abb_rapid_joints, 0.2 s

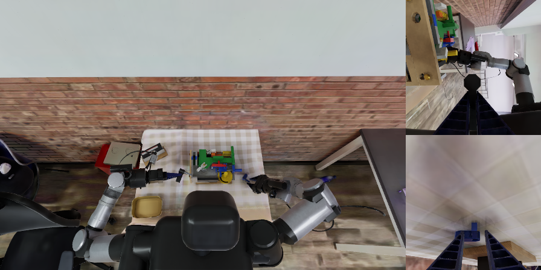R joints 103 -143 -50 -96 -61 -16 100, 335 -298 20, 32 38 -86, -80 59 -4, 30. L joints -2 55 2 -116 130 63 81, 298 105 321, 18 -97 -15, -8 -17 98, 10. Camera 25 -4 1296, 45 0 -89, -1 -100 0
T_ROB_R: MoveAbsJ [103.4,-142.6,-49.8,-96.2,-61.4,-15.7,99.9], vmax, fine, tool0;
T_ROB_R: g_MoveTo 30.4;
T_ROB_L: MoveAbsJ [-2.1,55.5,2.4,-116.0,130.5,63.0,80.8], vmax, fine, tool0;
T_ROB_L: g_MoveTo 10.0;

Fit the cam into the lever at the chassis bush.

T_ROB_R: MoveAbsJ [103.9,-143.1,-50.2,-95.6,-61.7,-15.7,99.8], vmax, fine, tool0;
T_ROB_R: g_MoveTo 31.5;
T_ROB_L: g_MoveTo 0.0;
